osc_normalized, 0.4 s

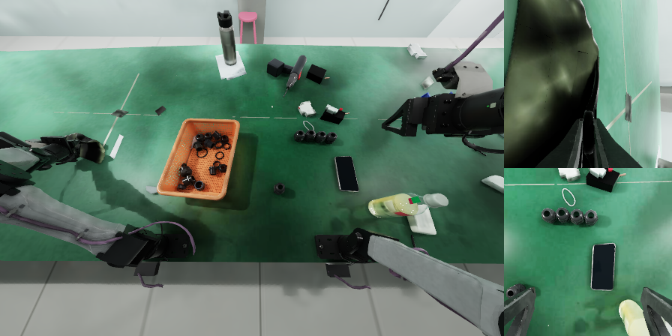R 271 -353 312, 48 1 -88, -1 -100 -2, 90. L 392 770 48, 78 28 -57, 62 -13 78, 9. Camera 53 3 569, 39 0 -92, 1 -100 0

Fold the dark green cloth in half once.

[0.000, 0.000, 0.000, 0.000, 0.000, 0.000, -1.00, -0.013, 0.010, 0.004, -0.012, -0.033, 0.005, 1.00]
